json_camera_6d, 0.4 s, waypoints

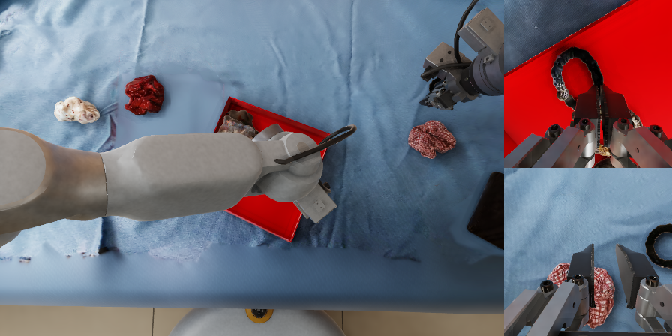R 353 -139 804, -12 5 99, 73 -68 12, 20. L 77 34 843, 9 13 99, -77 64 -2, 5. Camera 856, -2 -19 -98
{"right": {"position": [0.353, -0.139, 0.804], "rotation": [-0.676, -0.736, -0.046, 0.728, -0.676, 0.117], "gripper": 0.020}, "left": {"position": [0.077, 0.034, 0.843], "rotation": [0.634, 0.756, -0.161, -0.768, 0.640, -0.015], "gripper": 0.005}}

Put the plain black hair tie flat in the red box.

{"right": {"position": [0.382, -0.151, 0.808], "rotation": [-0.675, -0.736, -0.046, 0.728, -0.675, 0.117], "gripper": 0.021}, "left": {"position": [0.076, 0.033, 0.836], "rotation": [0.629, 0.761, -0.161, -0.772, 0.635, -0.015], "gripper": 0.017}}
